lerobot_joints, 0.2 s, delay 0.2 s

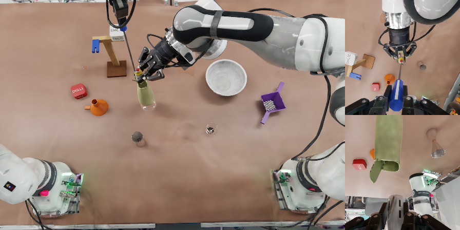R joints 37 19 16 -104 61 131 77, 328 130 318, -35 73 -58, -91 -42 2, 26. L joints -35 5 -18 -63 1 67 16, 332 134 611, -3 0 -100, -92 -38 2, 18. Camera -82 9 1055, 33 0 -94, -1 -100 -1
{"right_j1.pos": 36.6, "right_j2.pos": 18.6, "right_j3.pos": 16.5, "right_j4.pos": -103.7, "right_j5.pos": 61.2, "right_j6.pos": 131.5, "right_j7.pos": 77.3, "right_grip.pos": 30, "left_j1.pos": -34.8, "left_j2.pos": 4.8, "left_j3.pos": -18.3, "left_j4.pos": -63.5, "left_j5.pos": 1.2, "left_j6.pos": 67.2, "left_j7.pos": 16.0, "left_grip.pos": 21}

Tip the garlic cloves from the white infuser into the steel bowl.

{"right_j1.pos": 36.6, "right_j2.pos": 19.6, "right_j3.pos": 16.1, "right_j4.pos": -104.5, "right_j5.pos": 61.0, "right_j6.pos": 131.8, "right_j7.pos": 77.1, "right_grip.pos": 0, "left_j1.pos": -35.9, "left_j2.pos": 6.2, "left_j3.pos": -18.5, "left_j4.pos": -58.9, "left_j5.pos": 3.0, "left_j6.pos": 65.2, "left_j7.pos": 15.1, "left_grip.pos": 0}
